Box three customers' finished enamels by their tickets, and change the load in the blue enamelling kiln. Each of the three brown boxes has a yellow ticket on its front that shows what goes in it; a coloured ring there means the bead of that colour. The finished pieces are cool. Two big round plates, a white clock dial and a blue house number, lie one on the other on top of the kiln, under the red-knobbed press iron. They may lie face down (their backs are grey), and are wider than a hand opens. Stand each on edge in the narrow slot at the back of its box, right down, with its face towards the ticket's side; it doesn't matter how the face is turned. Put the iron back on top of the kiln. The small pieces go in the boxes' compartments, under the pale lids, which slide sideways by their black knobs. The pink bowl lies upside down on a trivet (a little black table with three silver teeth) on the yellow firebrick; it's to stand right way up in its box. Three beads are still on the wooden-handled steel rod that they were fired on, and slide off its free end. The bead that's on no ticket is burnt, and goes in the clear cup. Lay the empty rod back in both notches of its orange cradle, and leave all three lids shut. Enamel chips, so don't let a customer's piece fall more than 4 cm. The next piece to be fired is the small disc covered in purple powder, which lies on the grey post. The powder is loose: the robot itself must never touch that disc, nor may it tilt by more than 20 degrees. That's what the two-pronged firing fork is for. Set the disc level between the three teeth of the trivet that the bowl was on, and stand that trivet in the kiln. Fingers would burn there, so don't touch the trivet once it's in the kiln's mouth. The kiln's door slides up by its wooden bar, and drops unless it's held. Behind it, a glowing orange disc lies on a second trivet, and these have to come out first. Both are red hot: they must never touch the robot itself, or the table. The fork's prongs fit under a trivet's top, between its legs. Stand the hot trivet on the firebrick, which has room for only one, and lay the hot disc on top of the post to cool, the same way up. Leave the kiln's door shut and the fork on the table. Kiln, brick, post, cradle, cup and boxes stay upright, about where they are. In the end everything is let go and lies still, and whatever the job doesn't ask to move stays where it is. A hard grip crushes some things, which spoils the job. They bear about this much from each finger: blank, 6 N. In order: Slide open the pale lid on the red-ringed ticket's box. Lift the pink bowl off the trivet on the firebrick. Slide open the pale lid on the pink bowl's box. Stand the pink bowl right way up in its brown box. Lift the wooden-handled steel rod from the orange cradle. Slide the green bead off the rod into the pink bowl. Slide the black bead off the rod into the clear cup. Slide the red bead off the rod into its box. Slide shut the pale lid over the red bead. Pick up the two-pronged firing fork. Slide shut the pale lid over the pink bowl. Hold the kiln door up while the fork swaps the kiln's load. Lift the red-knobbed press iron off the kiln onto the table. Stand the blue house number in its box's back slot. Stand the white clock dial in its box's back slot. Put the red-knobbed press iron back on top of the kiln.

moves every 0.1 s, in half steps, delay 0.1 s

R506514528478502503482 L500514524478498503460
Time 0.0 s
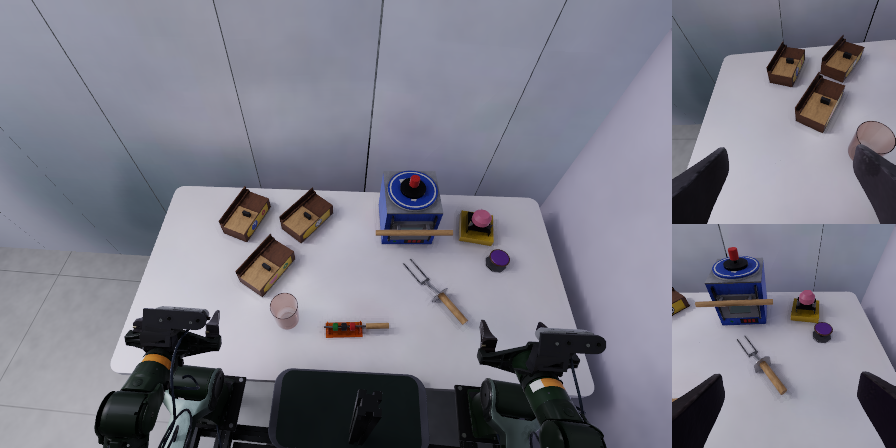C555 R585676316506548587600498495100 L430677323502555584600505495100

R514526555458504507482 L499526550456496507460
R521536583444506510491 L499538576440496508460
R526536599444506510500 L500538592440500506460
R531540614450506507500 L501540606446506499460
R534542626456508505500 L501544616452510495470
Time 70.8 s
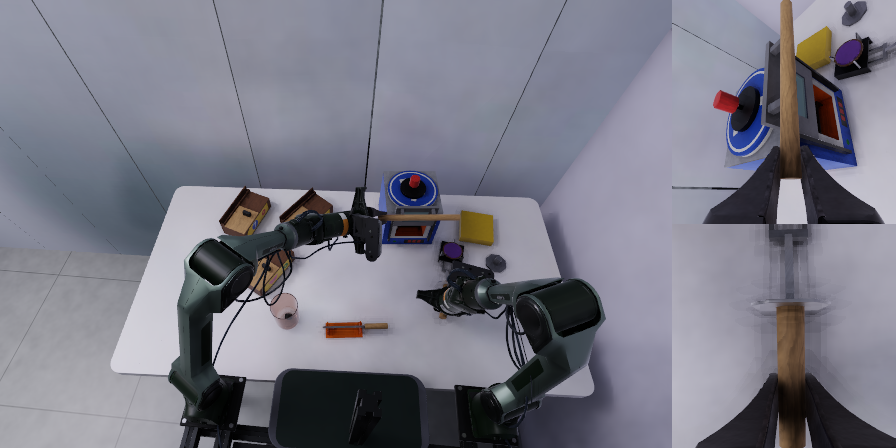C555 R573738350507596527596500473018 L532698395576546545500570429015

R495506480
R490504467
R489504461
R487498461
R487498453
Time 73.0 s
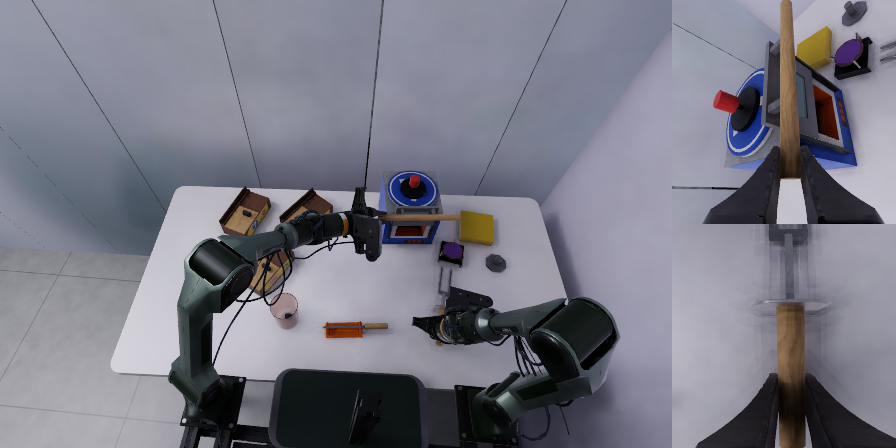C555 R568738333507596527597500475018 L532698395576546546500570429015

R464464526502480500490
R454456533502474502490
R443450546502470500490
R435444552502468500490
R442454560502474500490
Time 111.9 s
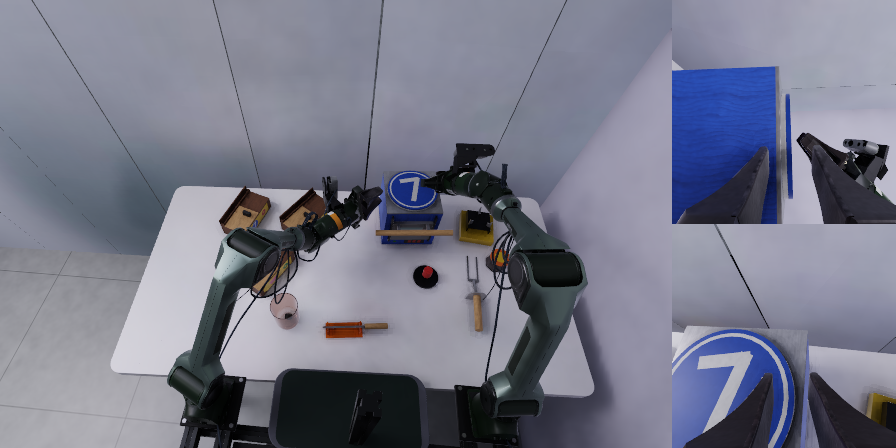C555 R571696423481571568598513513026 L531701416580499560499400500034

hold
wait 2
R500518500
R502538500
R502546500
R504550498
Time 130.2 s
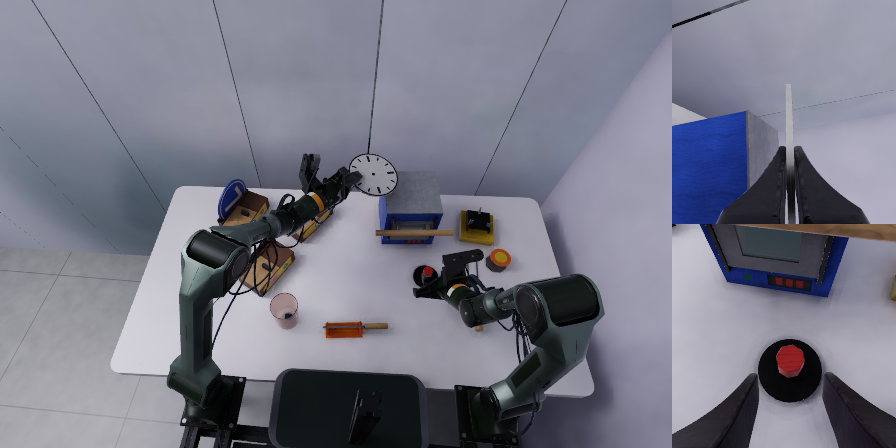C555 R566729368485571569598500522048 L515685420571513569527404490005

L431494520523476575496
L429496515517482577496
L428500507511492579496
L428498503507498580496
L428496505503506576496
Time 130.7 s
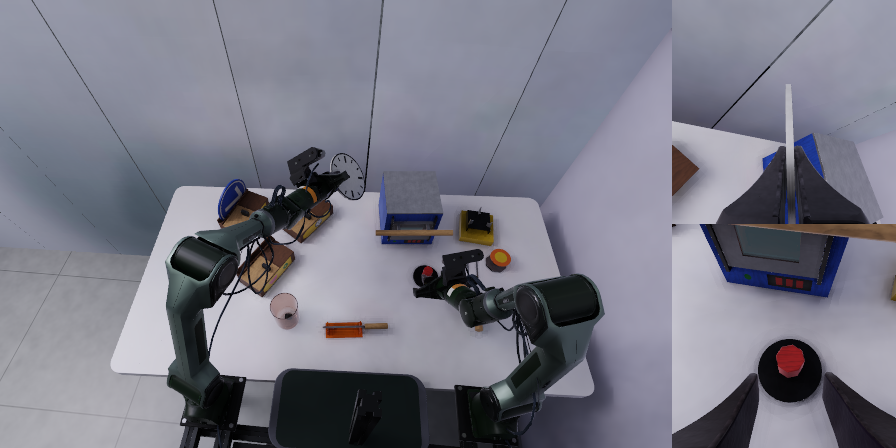C555 R566729368485571569598500522048 L502689422549539578575436485005

L424496509501512574496
L423496513496520568496
L421496515490530567496
L425496513488540557496
L429502513485544549496
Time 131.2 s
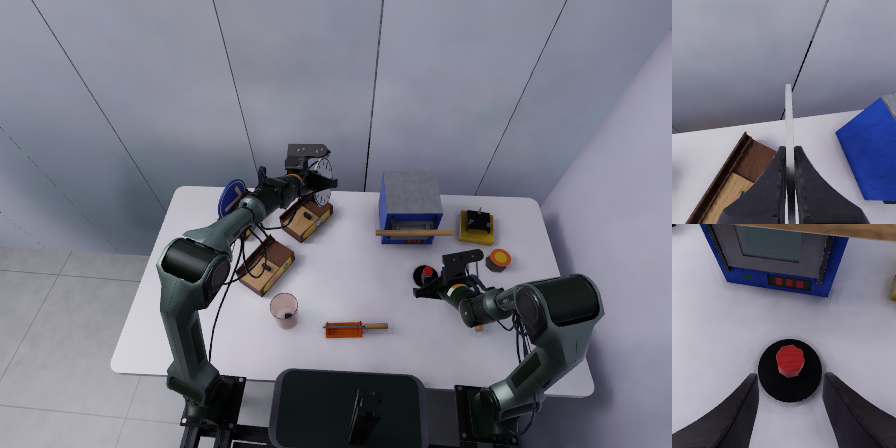C555 R566729368485571569598500522048 L488691423533563570594481472005

L431516512485552541496
L433524510484558535496
L448540507489550521496
L462554504493538510496
L482540505498520502496
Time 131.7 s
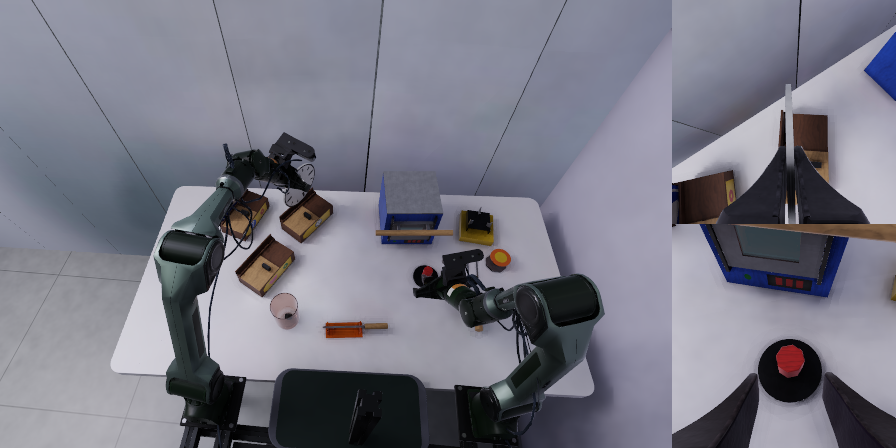C555 R566729368485571569598500522048 L474696426536579550580501440005

L496518502500508498496
hold
L498492502
L498492502
L498492502
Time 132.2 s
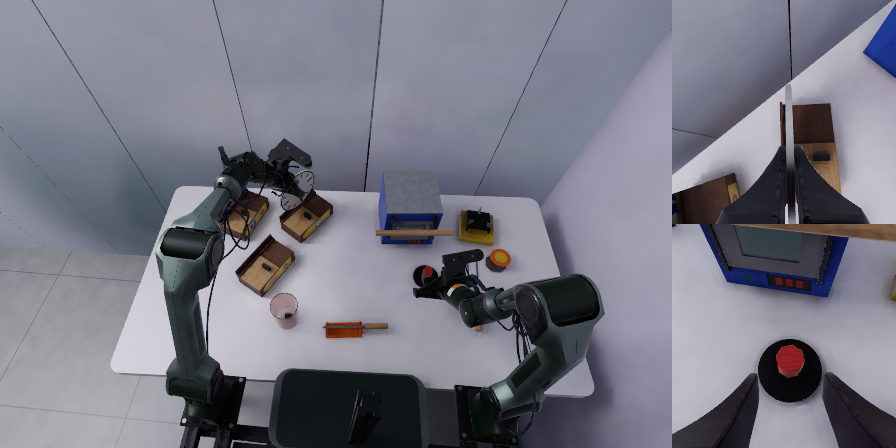C555 R566729368485571569598500522048 L473701426539580546575502434005

L498492500
L498494500
L498494500
L498494500
L498494500
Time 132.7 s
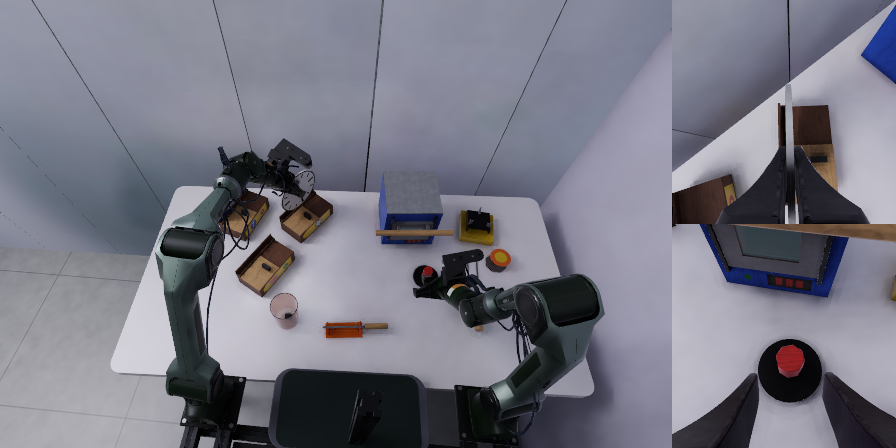C555 R566729368485571569598500522048 L473701426540579546576500435005

L498494500
L498496502
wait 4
L496502504
L493502508
L491504511
L491506513
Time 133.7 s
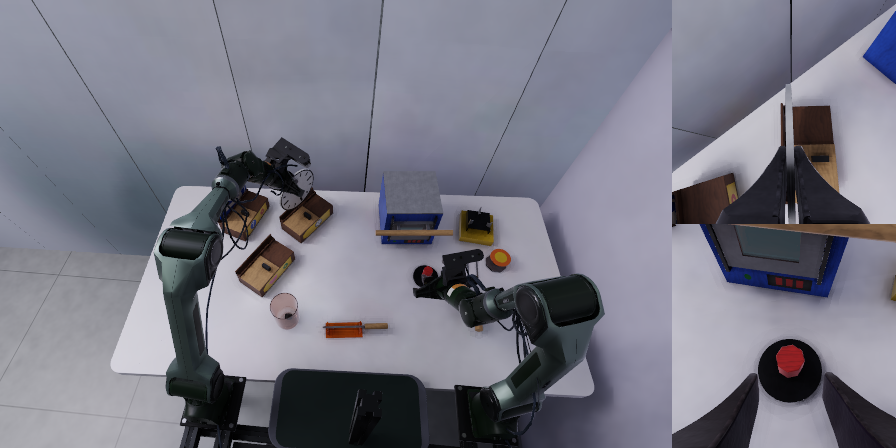C555 R566729368485571569598500522048 L472700426539579547577500436005

L491510513
L493514510
L496514506
L500514502
L502512500
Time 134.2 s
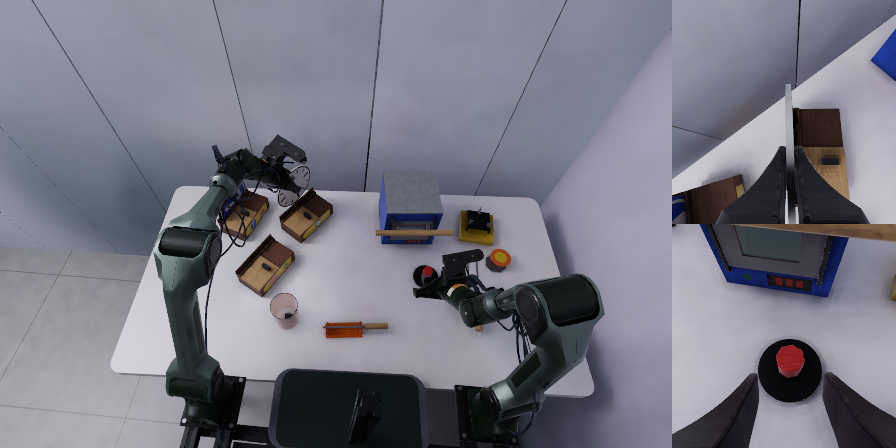C555 R566729368485571569598500522048 L470700428539578549578501437005

L502512498
L504518498
L506524498
L504522498
L504524498
L502530498
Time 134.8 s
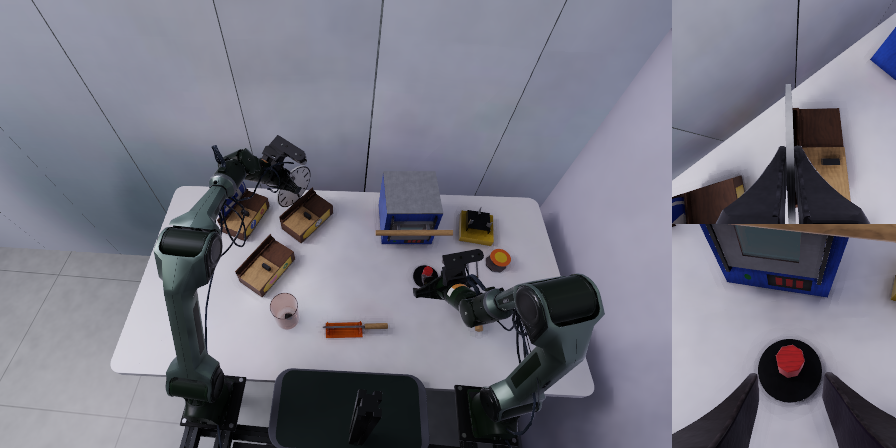C555 R566729368485571569598500522048 L470700429540578548577501436005

L502530498
L502536496
L504540494
L504532494
L504524496
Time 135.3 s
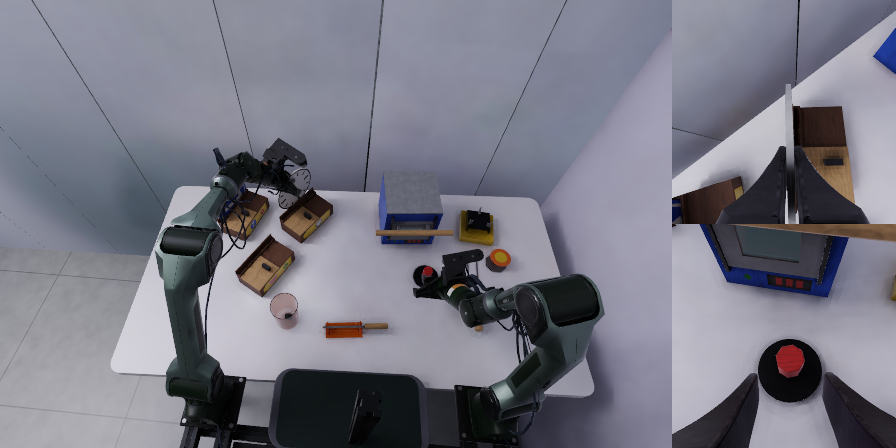C555 R566729368485571569598500522048 L470703429539578549577501436005

L504518496
L504516496
L504516496
L504516496
L504514496
L504510496
L504506496
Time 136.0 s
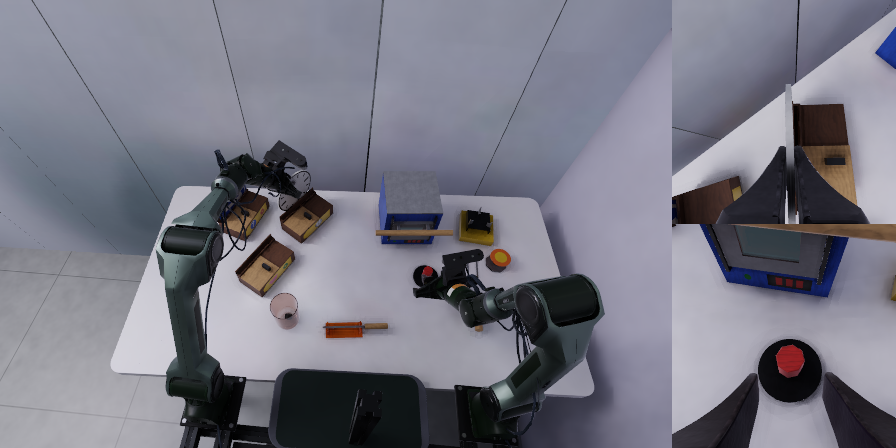C555 R566729368485571569598500522048 L470705429539578548577501436005

L504502498
L504502498
L504502498
L504502498
L504500498
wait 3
R499514514 L498488500
R496528528 L492476503
R495534540 L494460502
R495532544 L496448502
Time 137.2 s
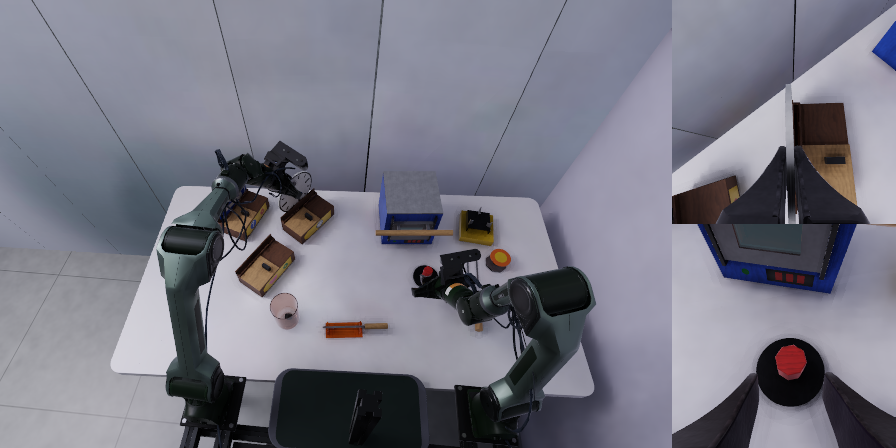C555 R566732370485572567598500522048 L471705428540579546576499435005

R496522534 L500450498
R498514524 L506452494
R499504514 L511462489
R501498510 L517468487
R500496506 L511486491
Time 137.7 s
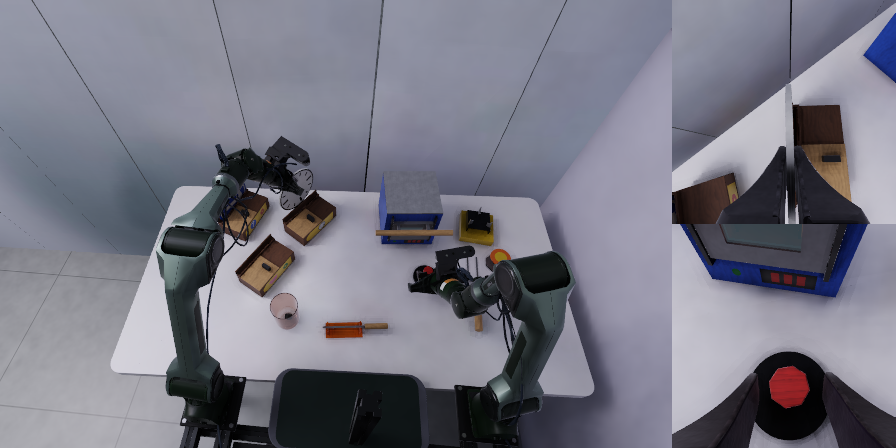C555 R565737375485572568598500521048 L473700426540580545576498435005

R500496504 L504500498
R500496504504500502460 L494508504
R500496504504500502460 L489512509506498500496
R500498502502500500467 L489502513506498500496
R500500500500500500476 L489494513506498500496
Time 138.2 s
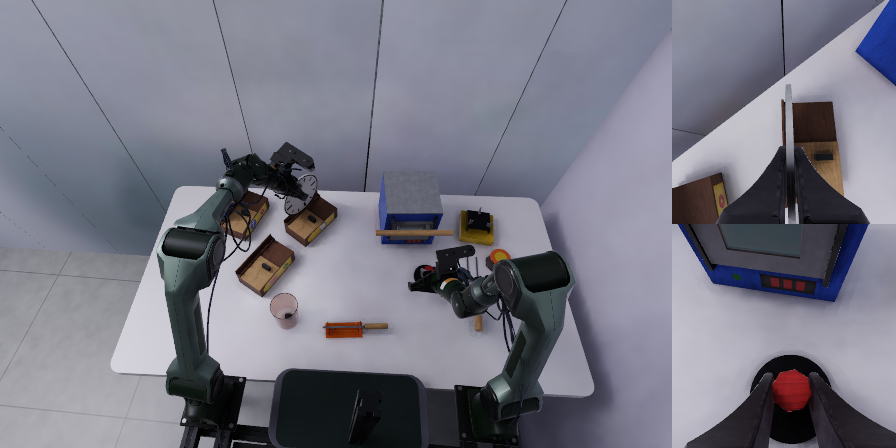C555 R565736375485571569598500521025 L475703424540580544575498434005

R498466500500498500476 L487492513506496500496
R498434498500498500476 L487492513506496500496
R498388500 L487492513506496500496
R496352506 L487492513506496502496
R497350510506500502490 L487494511
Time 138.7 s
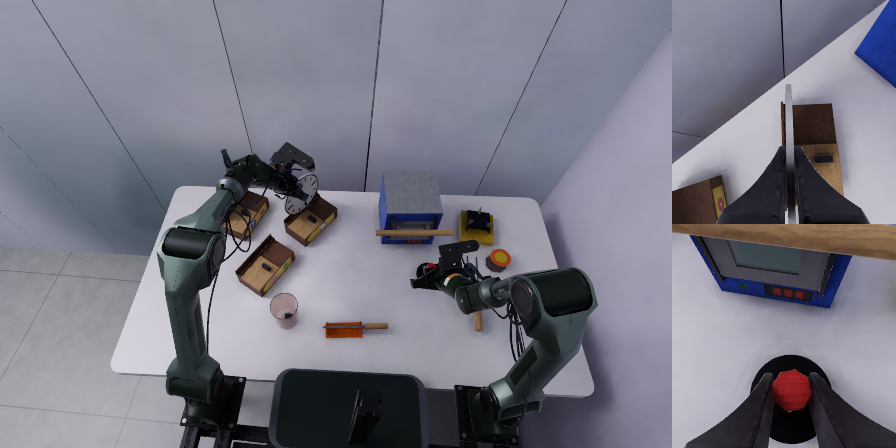C555 R566727374485573567598500522025 L476703424541580545576498435005

R497360510 L490496507
R495398508 L492496504
R492428506 L494498502
R489434513 L494496502
R487424519 L494496502
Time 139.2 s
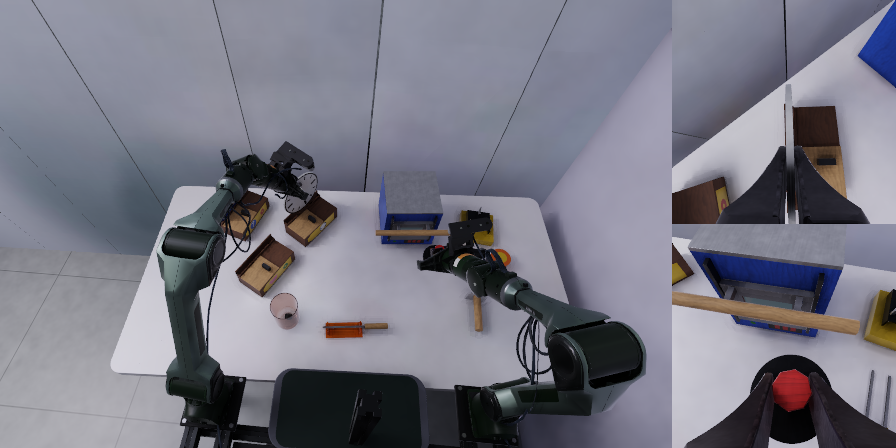C555 R566707375486573567598500521025 L475703425541579546576499435005

R480402557508498501490 L494498502
R472386590508498501490 L496498502
R464402629508498501490 L498498500
R461428647506498502490 L498498500
R458460653
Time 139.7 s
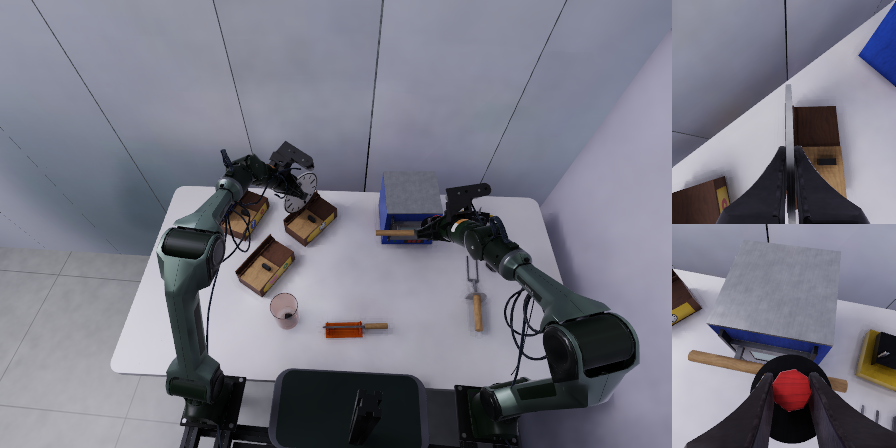C555 R563692391486572568598499521025 L475703425540579546576499435005

R458476655
R463484637506500504490
R467484618506500504490
R476478572506500504490
R484472535506500504490
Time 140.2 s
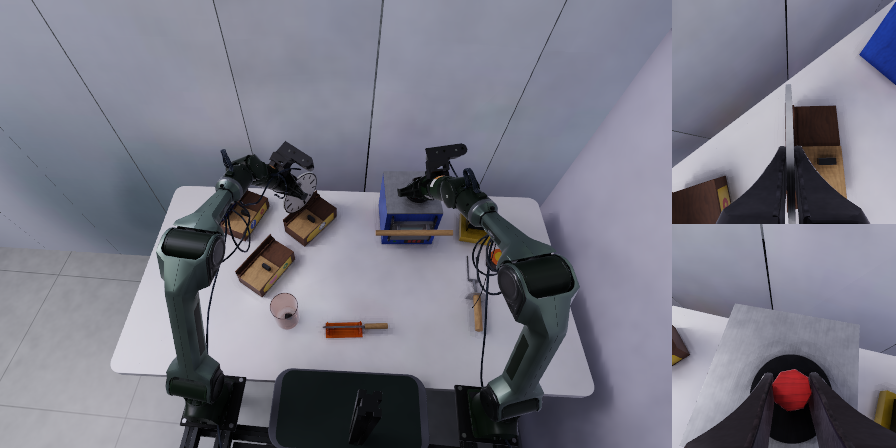C555 R556694419486573567598499521025 L475703425540579546576499435005

R491468511506500504490
R492466506508500503490
R492466506508500503490
R490466507508500503490
R492468506508500503490
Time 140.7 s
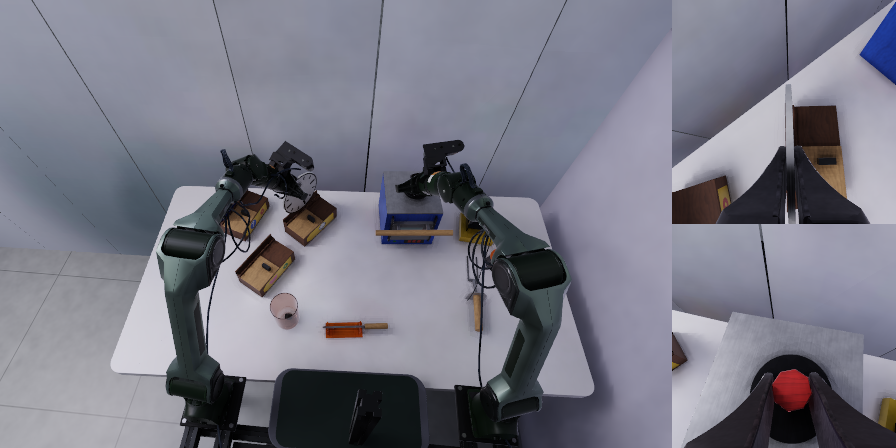C555 R556694421486573567598499521025 L475703425540579546576499435005

R492474504506500504490
R494480502
R496488500
R498494500
hold
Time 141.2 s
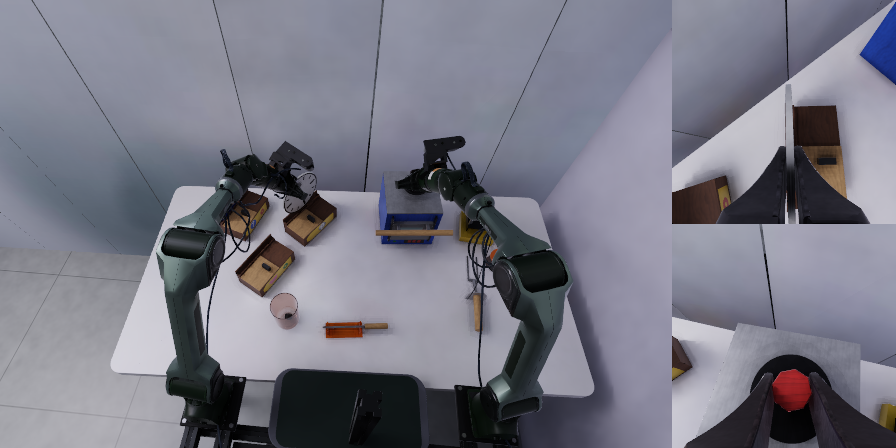C555 R555691422486571569598500521025 L475703425540579546576499435005

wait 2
L496504500
L494510502
L494510502
L496512500
L498516500
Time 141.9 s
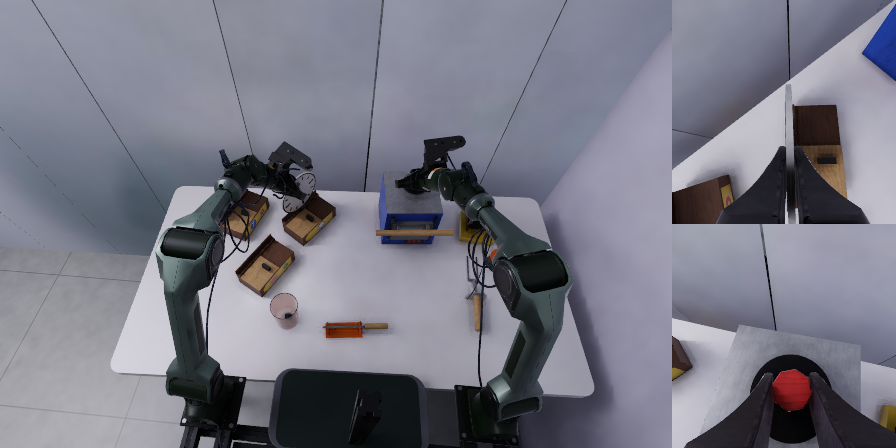C555 R555690422485571569598500521025 L474703425540579547576500435005

L500520500
L502522500
L502518500
L502516500
L502514500
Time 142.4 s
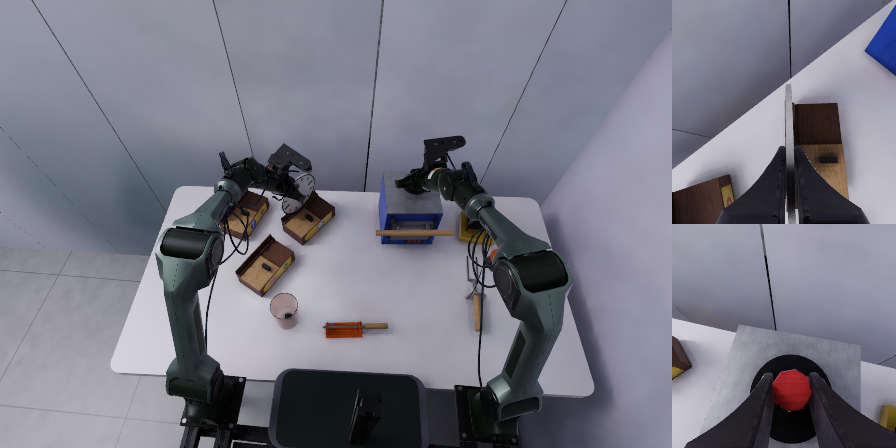C555 R555690422485571569598500521025 L473704425539579547576501435005

L502514500
L502514500
L504514500
L502512500
L504512500
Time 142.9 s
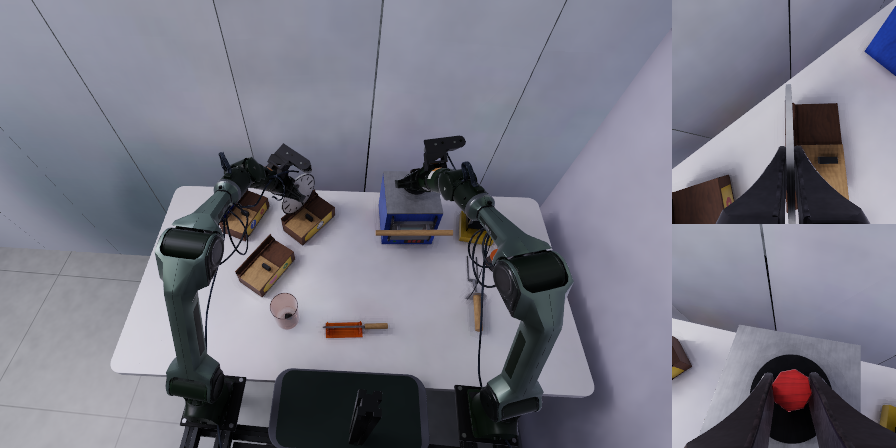C555 R555690422485571569598500521025 L473705425540579547576501435005

L504510498
L502506498
L504502498
hold
hold
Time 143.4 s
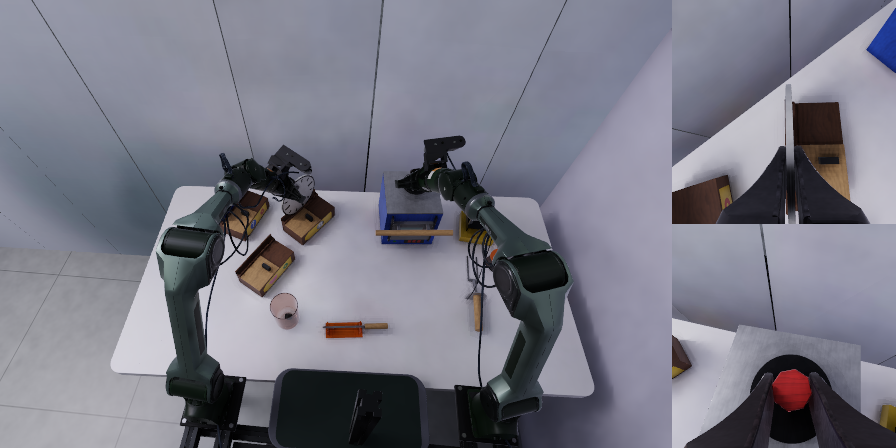C555 R555690422485571569598500521025 L473706426540579547576500435005

hold
R500518500 L502512498
R498536500 L500526500
R498540502 L498538502
R500538502 L498544502
R500526502 L498538502
R500516502 L498530502
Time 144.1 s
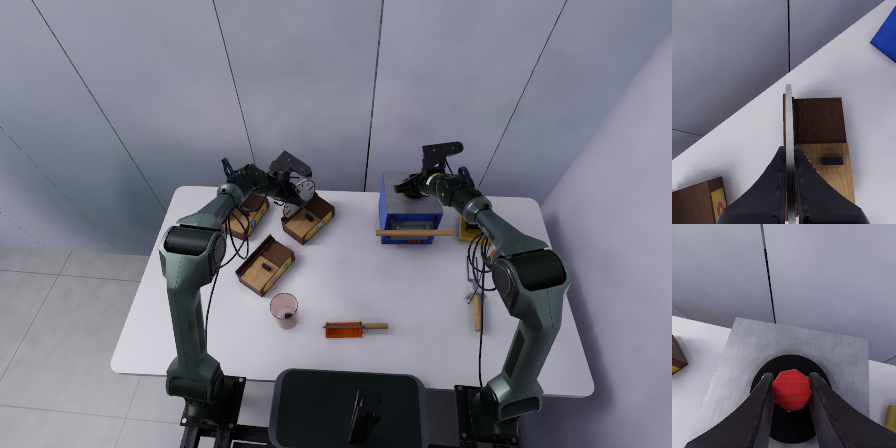C555 R555695422485571569598500521025 L473712425540579546576500435005

R500508502498500498524 L500522500
R500508502498500498524 L500518500
R500508502498500500520 L500512500
R502516498 L500506500
R506498474 L500504500500500500524
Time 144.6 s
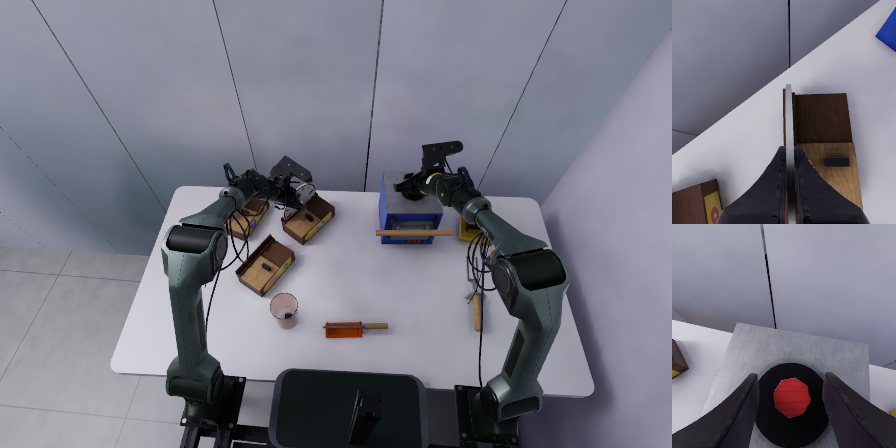C555 R555694423485569571598500521048 L473716426540579547576500435005

R507476451494498498500 L500504498498500500524
R512458435 L500504498498500500517
R514450429 L500506498
R509472449 L487480481
R504498470494500498500 L474454466
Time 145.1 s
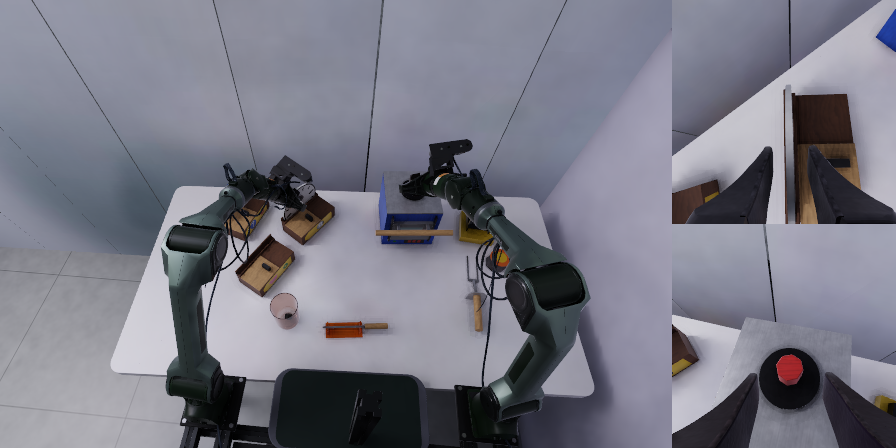C555 R556685415485568571598500522048 L473716426540579547576500435027

R501516482492500499500 L463432454
R501520486492500499500 L461416450
R501518490494500498500 L474440464
R501516490494500498500 L487468477
R501512492 L495490486
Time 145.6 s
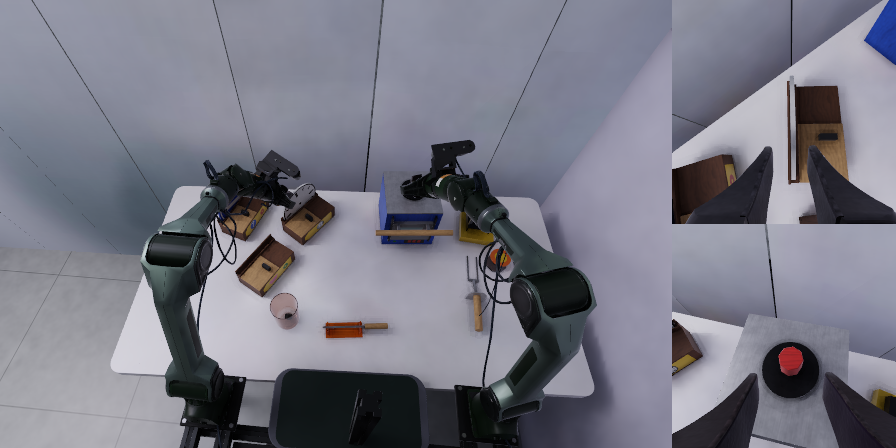C555 R557684412484569571598500522048 L467704420540578548577500436027

R502508494 L499498488
R502504498 L499498490
L499496492
L500496494
L500496496
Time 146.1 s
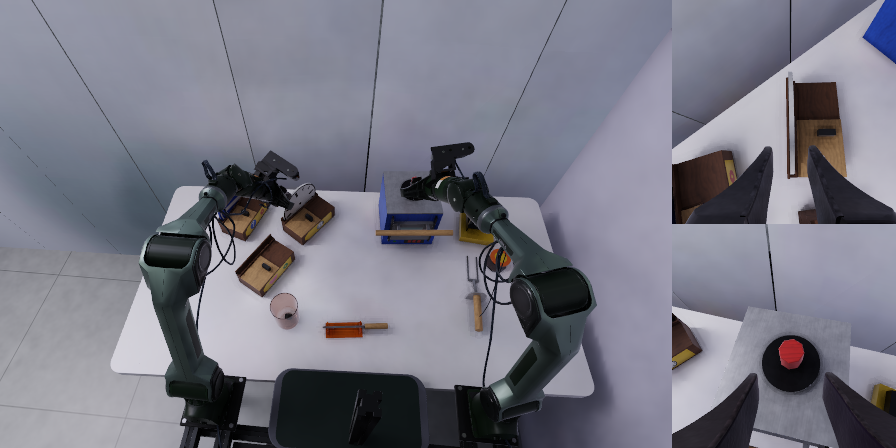C555 R557686412485571569598500522048 L466704419540579547577499436027

hold
hold
hold
hold
hold
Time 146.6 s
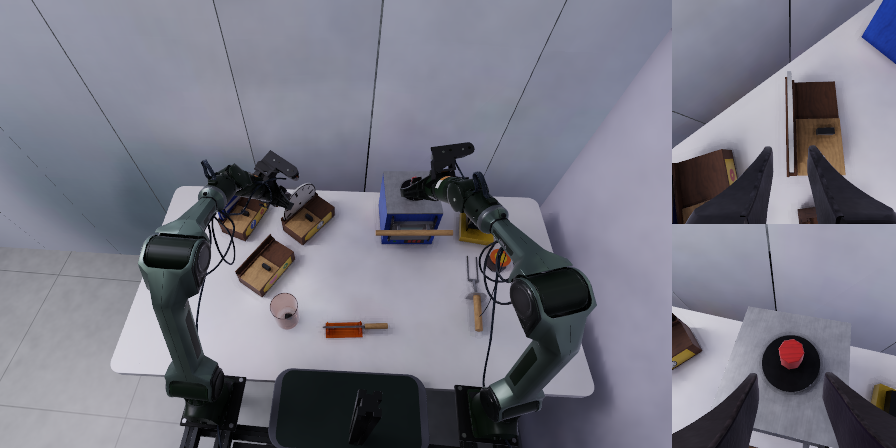C555 R557686412485571569598500522048 L466703418540579547576499435027

hold
hold
hold
hold
hold
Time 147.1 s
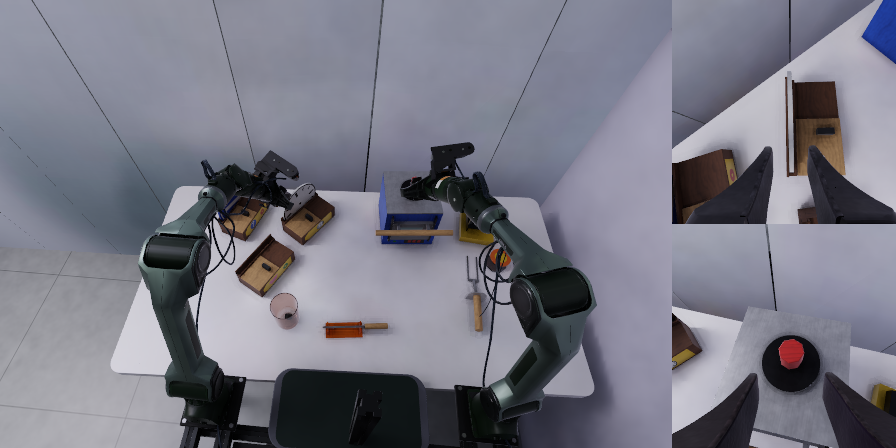C555 R557686412485571569598500522048 L466703418540579547576499435027

hold
hold
hold
hold
hold
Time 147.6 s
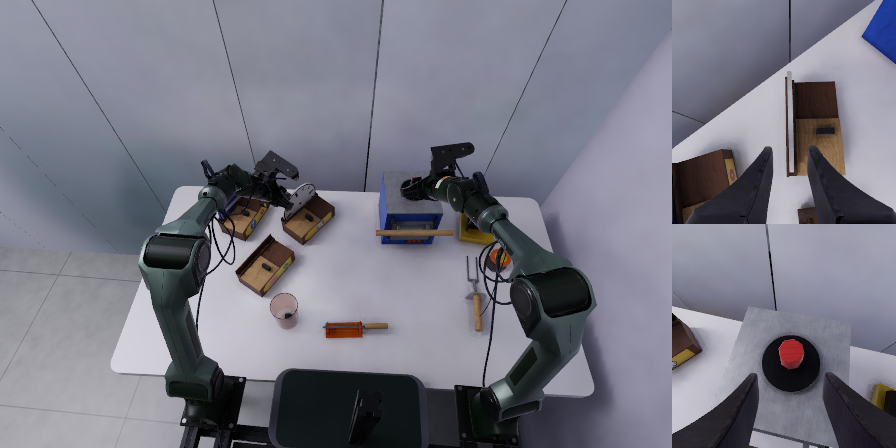C555 R557686412485571569598500522048 L466703418540579547576499435027

done
